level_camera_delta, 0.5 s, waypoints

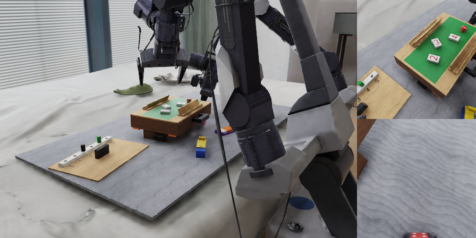R 90 393 1302, -27 96 4, 11 -1 99, 14. L -44 196 907, -12 84 53, 98 0 22, 95. Camera 436, 0 32 95, 100 0 0

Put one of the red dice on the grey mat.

R503510501500500499486
